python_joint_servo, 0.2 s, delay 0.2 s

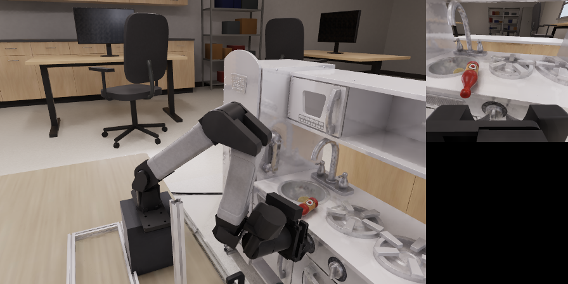R joints -52 141 41 80 -59 -19, 349 -221 217, 97 15 -17, 16 -99 3, 31. Camera -117 -695 734, 38 86 -35, 92 -40 0
arm.servo_j([-0.907, 2.465, 0.714, 1.405, -1.037, -0.336])
arm.gripper.move(0.031)

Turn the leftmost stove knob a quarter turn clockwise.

arm.servo_j([-0.893, 2.517, 0.731, 1.394, -1.035, -0.326])
